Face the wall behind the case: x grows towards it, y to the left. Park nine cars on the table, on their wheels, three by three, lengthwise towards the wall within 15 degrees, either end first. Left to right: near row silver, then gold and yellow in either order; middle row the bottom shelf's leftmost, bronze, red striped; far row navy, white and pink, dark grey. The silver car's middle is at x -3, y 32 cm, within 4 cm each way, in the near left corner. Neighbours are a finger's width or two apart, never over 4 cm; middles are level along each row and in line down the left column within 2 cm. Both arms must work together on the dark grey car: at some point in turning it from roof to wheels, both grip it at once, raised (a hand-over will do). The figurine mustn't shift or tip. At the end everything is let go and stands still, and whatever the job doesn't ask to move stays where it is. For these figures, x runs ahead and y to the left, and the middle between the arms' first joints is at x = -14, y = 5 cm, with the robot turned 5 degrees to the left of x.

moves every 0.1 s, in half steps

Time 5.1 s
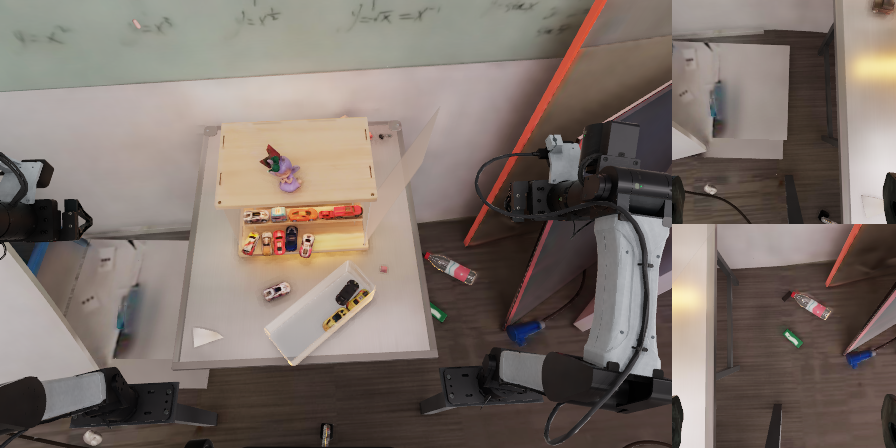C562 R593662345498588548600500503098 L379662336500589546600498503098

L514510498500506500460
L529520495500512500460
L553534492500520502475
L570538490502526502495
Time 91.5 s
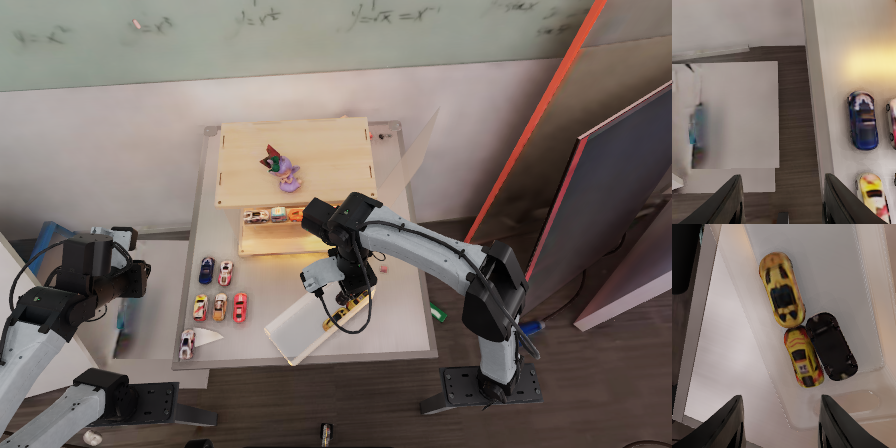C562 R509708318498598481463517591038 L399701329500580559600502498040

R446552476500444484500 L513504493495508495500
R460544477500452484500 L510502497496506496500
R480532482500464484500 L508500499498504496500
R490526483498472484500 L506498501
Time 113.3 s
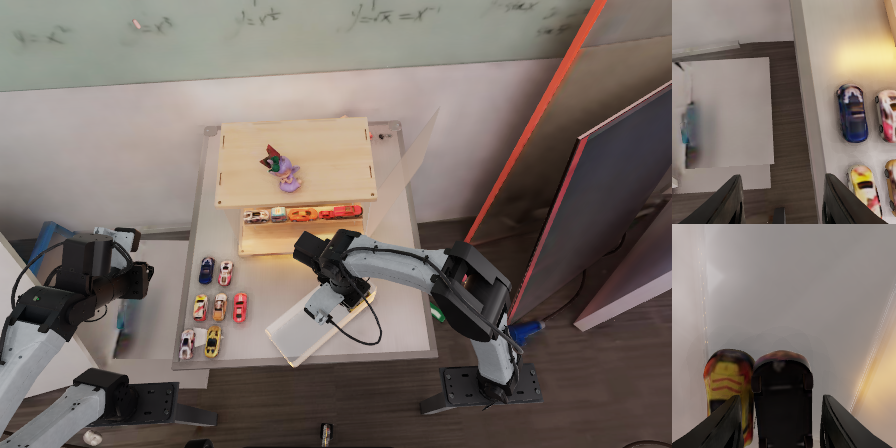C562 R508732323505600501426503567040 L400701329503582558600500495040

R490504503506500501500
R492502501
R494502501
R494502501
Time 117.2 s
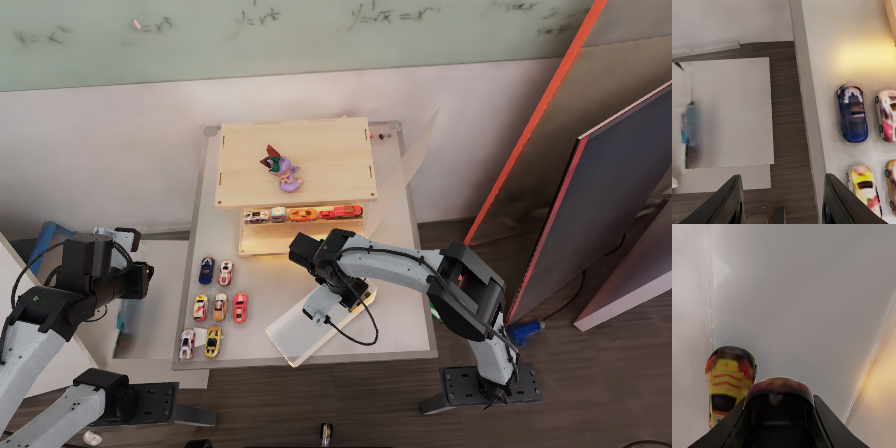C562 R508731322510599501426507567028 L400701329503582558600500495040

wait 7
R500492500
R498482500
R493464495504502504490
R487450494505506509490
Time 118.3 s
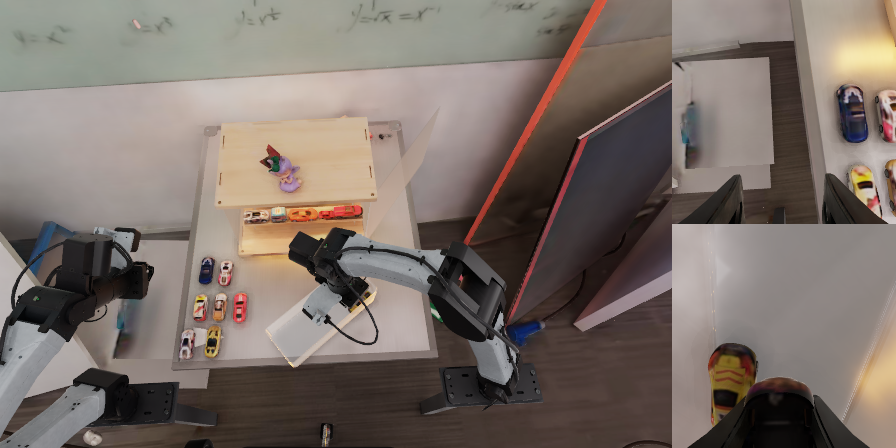C562 R508730322509600501426506567028 L400701329503582558600500495040

R482424486502502516490
R476408477497500522490
R480404465484528514490
R485408458471556505490
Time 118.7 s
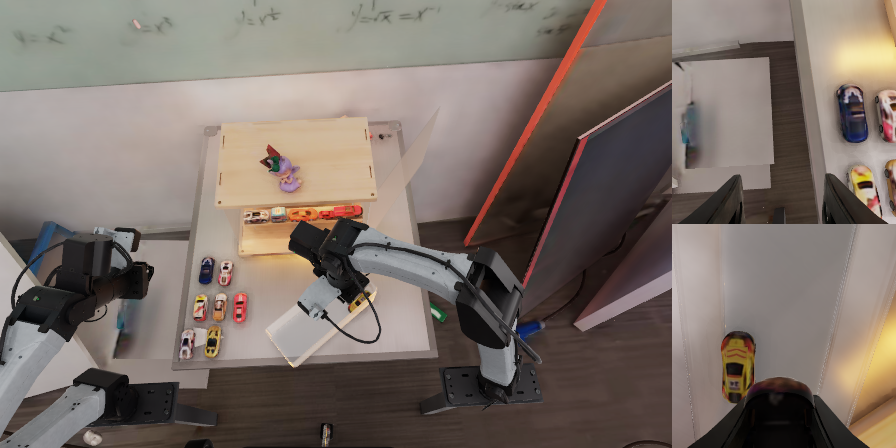C562 R504715321498600501429498571028 L400701329503582558600500495040

R493426453460584497490
R506448448451602490490
R514470447441612485490 L510498497499500492506
R511476457435618486490 L523494495500502486506
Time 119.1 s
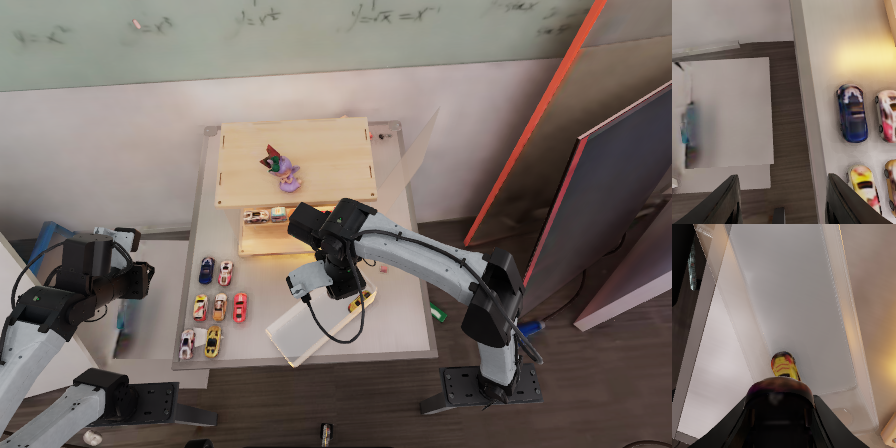C562 R502704316493599486459509591028 L400701329503582558600500495043

R502476466432620492490 L544488489499504474500
R493474473432620498490 L558482485498506466500
R488472479435612506490 L585472478498510451500
R486468482438604515490 L604466472495510439500
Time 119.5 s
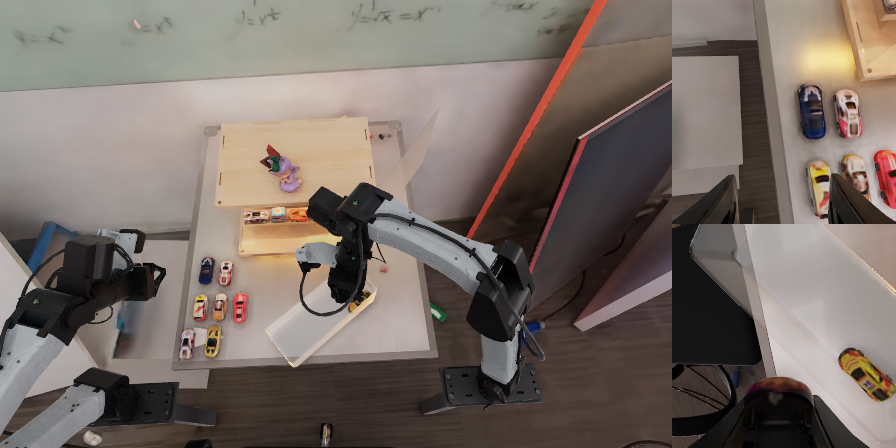C562 R504700313481592465514538591028 L407700327516581557599486492046

R479462491447594524490 L623458466494512427500
R471462503452586531490 L631454465493512421500
R464464512453588539490 L637454466490512416500
R461466520452592547504 L637460466486512416500
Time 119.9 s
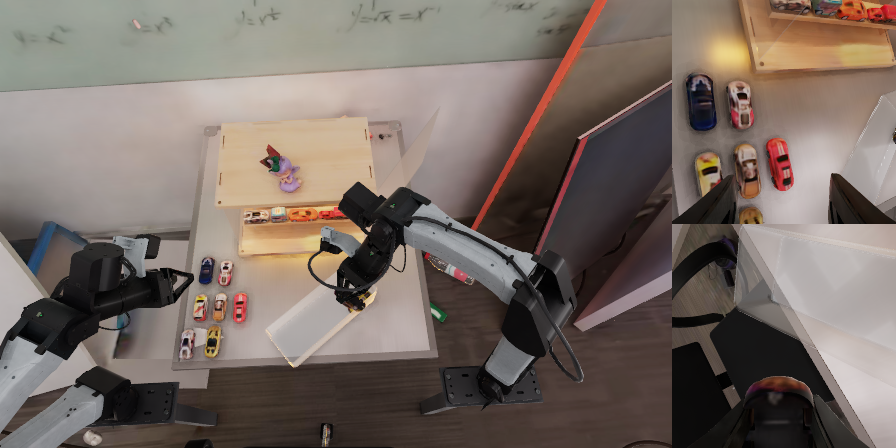C562 R505696311451577460550563560028 L428695321550570551585449486046

R458462529455596557490 L637460466484512414500
R453450539460600568493 L637454468484510414500
R446440550471602579493 L636448472484510412500
R443428560478604588493 L636440476484510410500
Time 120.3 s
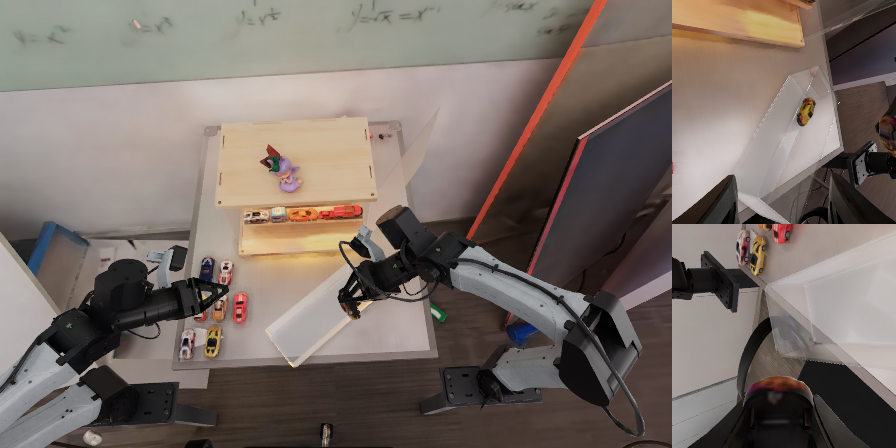C562 R505697311421557479554582521028 L448694314576550540559420488046

R444422566487606593490 L635438480485508408500
R452418567494612600490 L635434482485508406500
R460412564501608599490 L626428489486506412500
R470402565509606600490 L617414500490502414500
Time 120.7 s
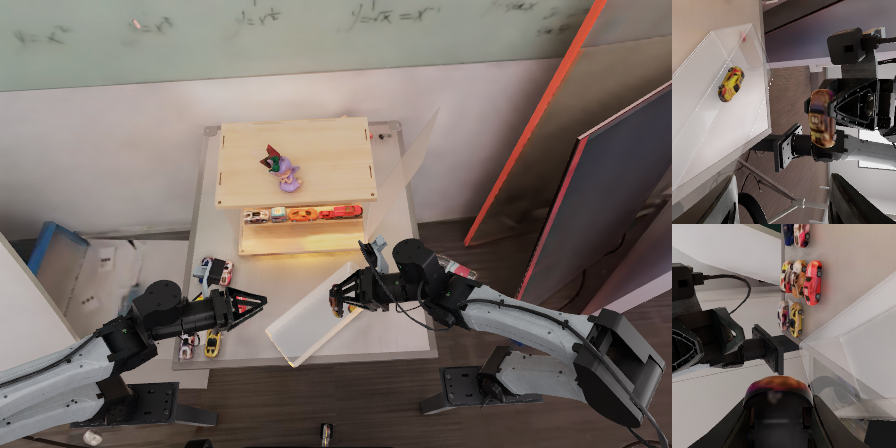C562 R500698313408538508539592501028 L468697309592528528530405499046

R480394564511596592490 L598404509498498427500
R491390561514584586490 L581404513503496438500
R499400558512564568490 L558410517508494453500
R508414553510544550490 L550418520509496461500
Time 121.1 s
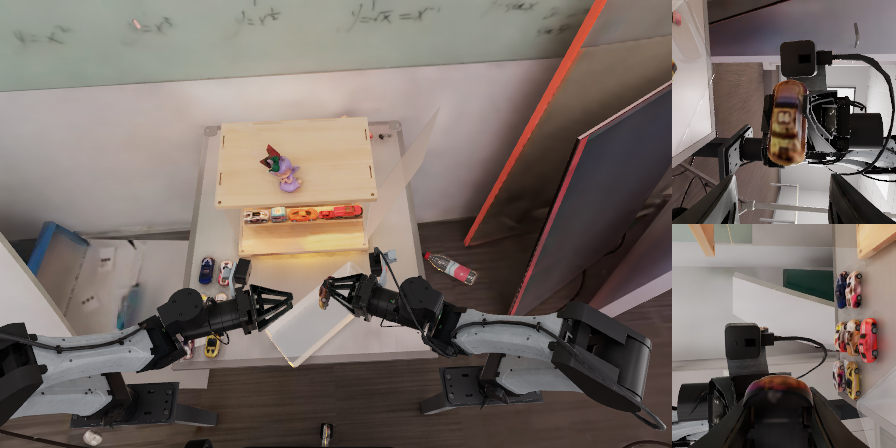C562 R497694317408516536516599497028 L480693309596511527511401503046

R511428540508528537490 L530434518507496473500
R507450523507516527490 L517454512506496481500
R504466515504512519490 L507466505506498487500
R505476511504508515490 L508472503505498491500
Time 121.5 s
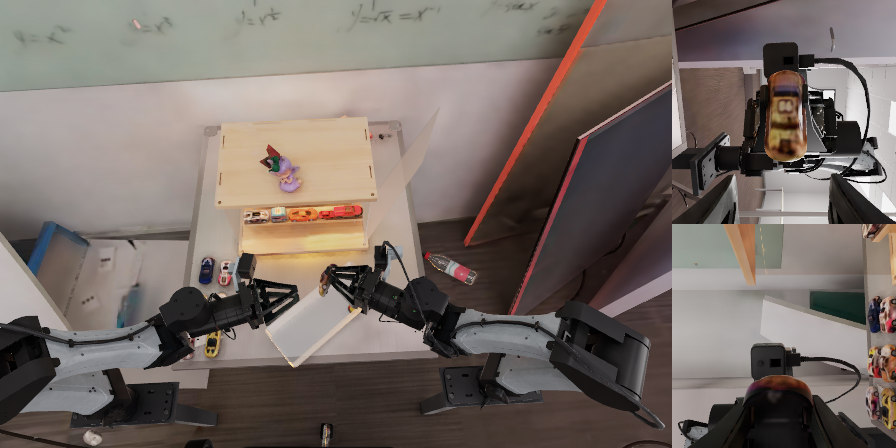C562 R498687321411504545504600499028 L483688311596502529502400501046

R503484506503506510490 L506478503503498492500
R500486502503502508490 L506480503503498492500
R498488500503500506490 L506482503503500494500
R498490498 L504488502
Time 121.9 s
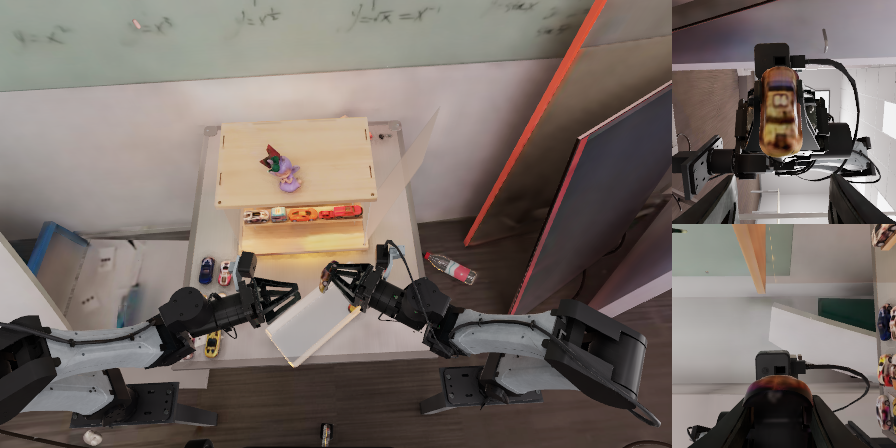C562 R498685322412500548500600500028 L484685311596499529499400500046

R498494498 L502494500
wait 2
R498504498
R498504498
R498504498
R498504498
R500504498
hold
L506502503500504500500
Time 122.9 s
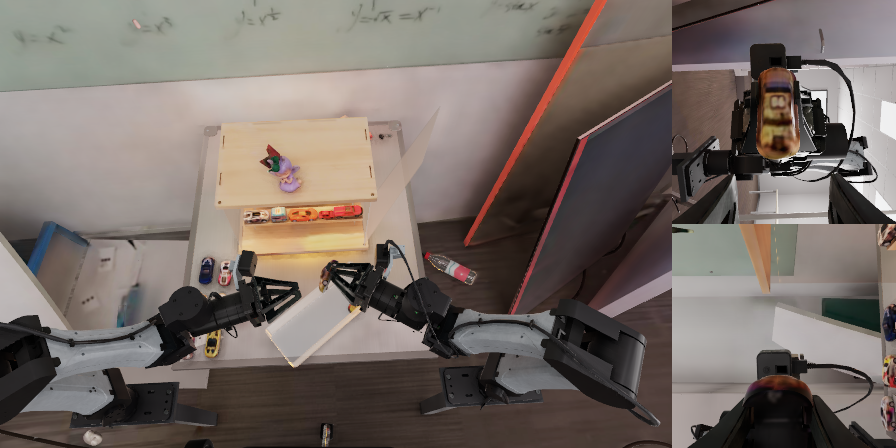C562 R498685322412499548499600500028 L484685311596498529499400500046

L511504505500510502500
L521502509502518500500
L525494511502524500500
L529494511502528500500
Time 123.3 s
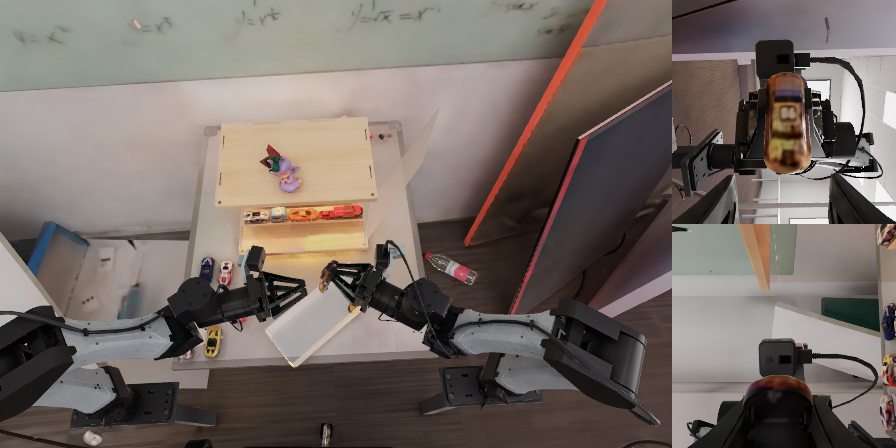C562 R498685322412499548499600500028 L488686313597500523500400500046

L532492506502530500500
L536498500502526500500
L536504498502522502500
L533504496500514502500
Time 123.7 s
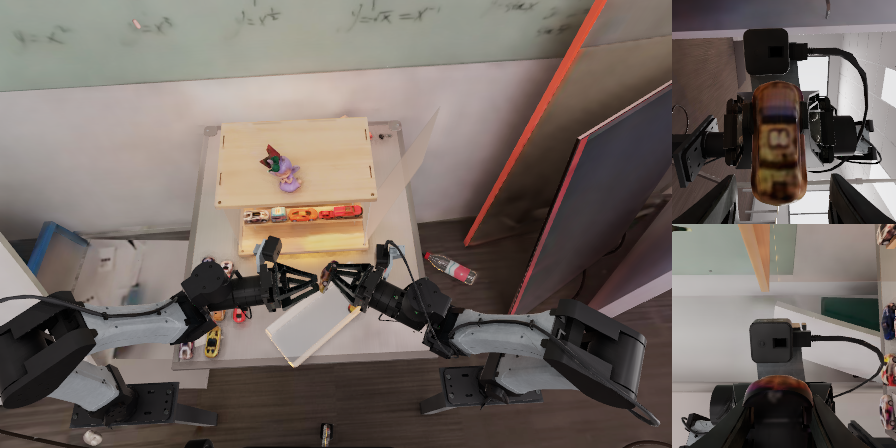C562 R498685322412499548499600500028 L494685315599499512499400500046

L529502497500508502500
L519502496
L510506497
L504510496
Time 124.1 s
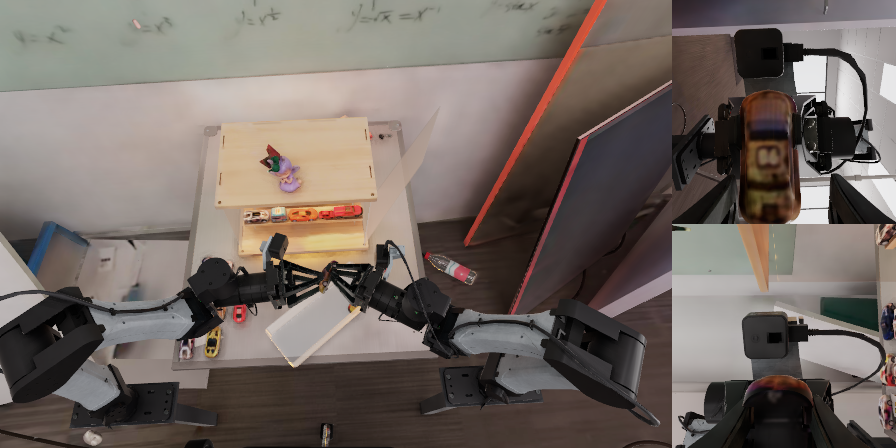C562 R498685322412499548499600500028 L496684316599498511498400499046

L502510496
L502508496500502504474
L502508496500502502474
L502504496500502502486
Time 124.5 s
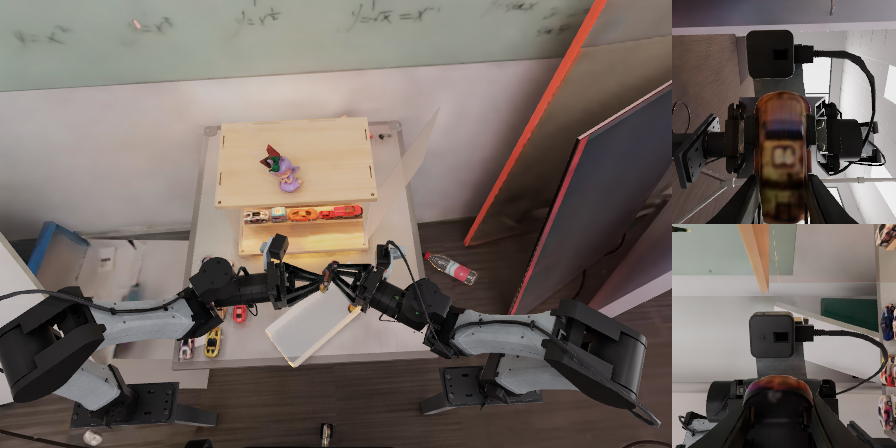C562 R498685322412499548499600501028 L496686316599500511500400500024

L503496494
R498498500500500500504 L503496494
R498498500500500500490 L502496496
R498498500500500500493 L502496496502502498507
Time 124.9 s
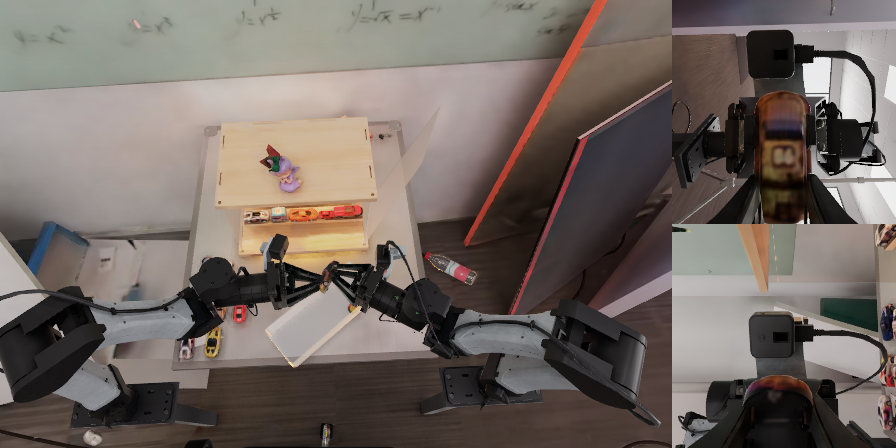C562 R498685322412499548499600500028 L496686316599500511500400500024

R498498500500500500493 L502496496
R498498500500500500493 L502496496
L502496496
L502496496
R498498500 L502496496
L502496496
R498498500 L502496496
R498498500 L502496496
R498496500 L502496496
R498498500 L502496496
R498496500 L502496496
L502496496
R498498500 L502496496
R498496500 L502496496
R498496500 L500496496502502498516
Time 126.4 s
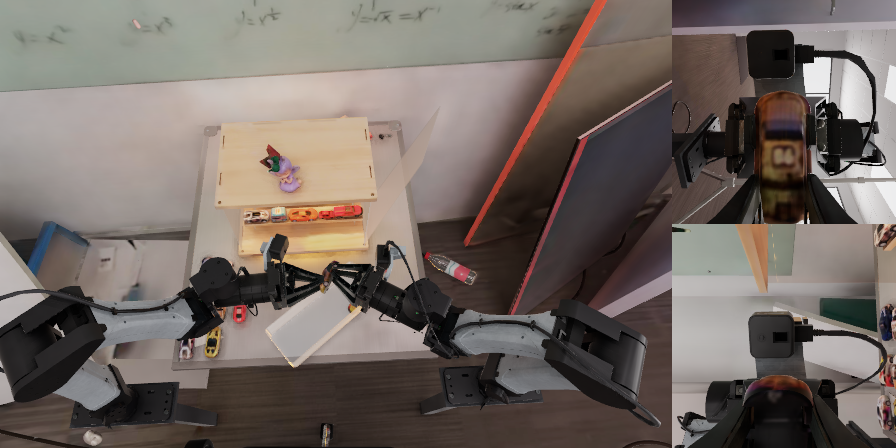C562 R499685322412500548500600500028 L496686316599500511500400501024

R498496500 L500496496502502498516
R498494500 L500496498502502498510
R498490502 L495498509
R498490502 L494498513
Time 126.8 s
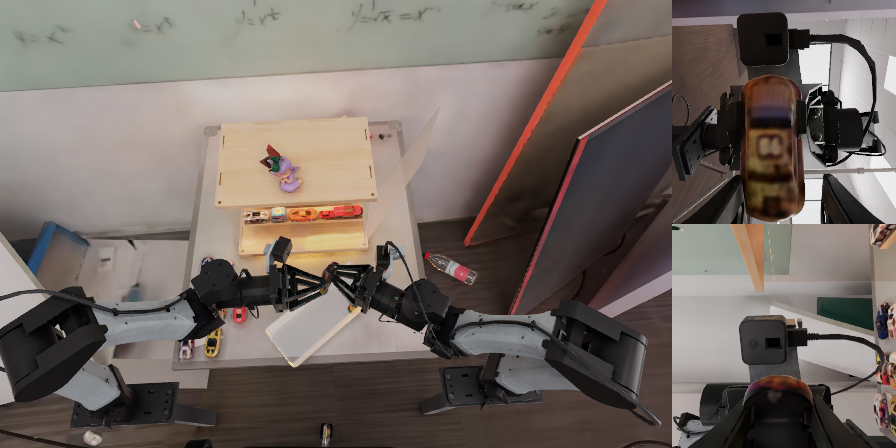C562 R498686322412501548501600500028 L497685314600499507500400499039

R498492502 L495500509
R500494502 L495500509
R500496500 L495502507
R500496500 L505502507
R500496500 L514502504
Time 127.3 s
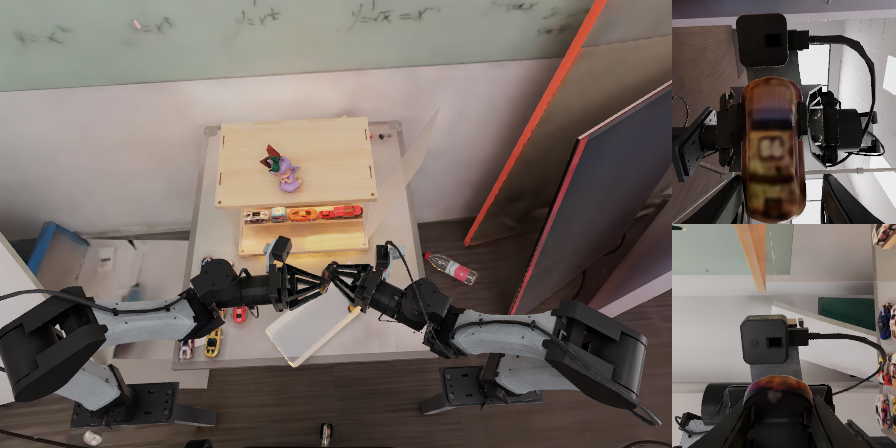C562 R498685322412500548500600500028 L497685314600499508499400499039

R500496500 L514502502
R500496500 L510502501
L506504501498498502482
L504504498498498502482
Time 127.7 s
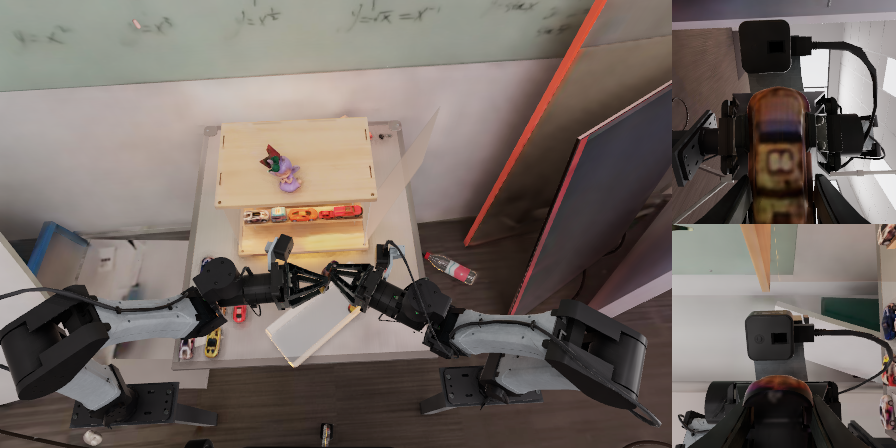C562 R498684322412499548499600501028 L498685315600499508499400499031

L504502498498498502490
L504502498498498502493
L504502498498498502493
L504502498498498502493
L504502498
L504502498
L504502498
L504502498
L504502498
L504502498
L504502498
L504502498
L504502498
L504502498
L504502498
L504502498
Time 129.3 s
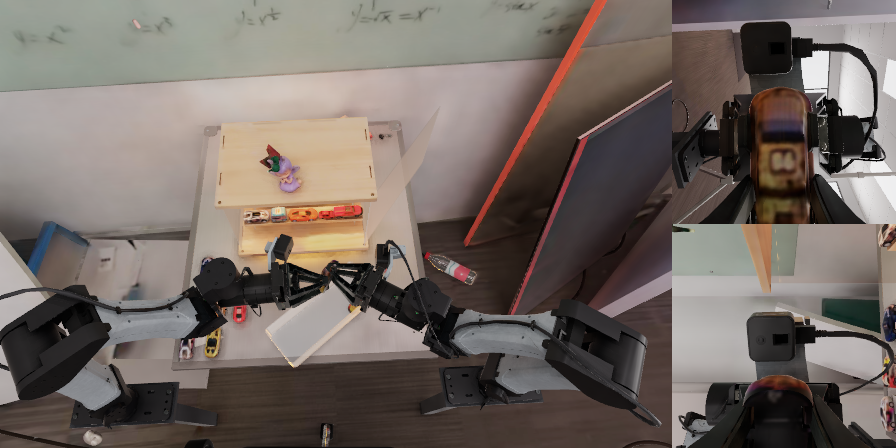C562 R498684322412499548499600501028 L498685315600499509499400499028

L504502498
L504502498
R498504500498500498525 L504502498
R498504500498500498525 L504502498
R498504500498500498516
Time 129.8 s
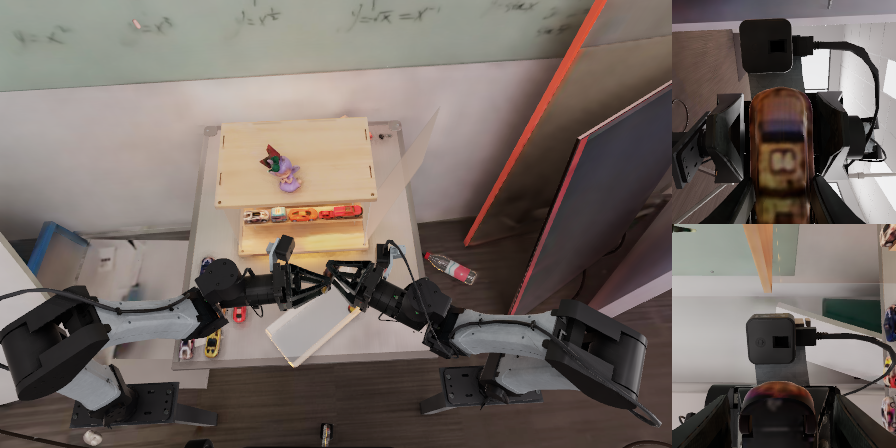C562 R498684322412498548499600501052 L499685315600499509499400499028

R500506500 L498504502
R500506500 L496504502
R500506500
R509504495
